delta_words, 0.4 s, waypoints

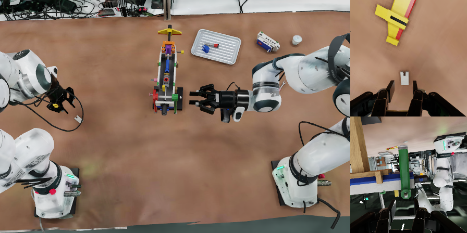R 73 963 543, -100 -1 5, -5 -9 -99, 39. L -503 1144 587, 20 97 -15, 63 -1 77, 38. Camera 1221, 0 90 43, 100 0 0

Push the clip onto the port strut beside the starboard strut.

R tipaway 0 open 1 L right 12 down 60 near 12 ccw 1 open 12
